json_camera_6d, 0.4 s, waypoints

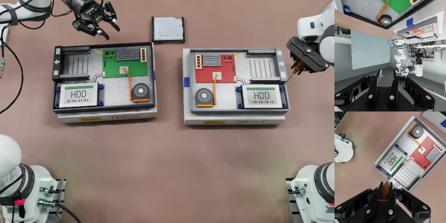R 450 -150 910, -2 38 93, -66 -70 27, 24. L -182 -262 864, 71 68 -21, 71 -66 25, 40. Camera 1042, 0 -35 -94
{"right": {"position": [0.450, -0.150, 0.910], "rotation": [-0.748, 0.609, -0.265, -0.664, -0.698, 0.268], "gripper": 0.024}, "left": {"position": [-0.182, -0.262, 0.864], "rotation": [-0.028, 0.329, 0.944, 0.708, -0.660, 0.251], "gripper": 0.040}}

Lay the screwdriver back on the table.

{"right": {"position": [0.457, -0.197, 0.850], "rotation": [-0.781, 0.563, -0.270, -0.621, -0.745, 0.242], "gripper": 0.000}, "left": {"position": [-0.181, -0.262, 0.864], "rotation": [-0.029, 0.329, 0.944, 0.708, -0.659, 0.251], "gripper": 0.039}}
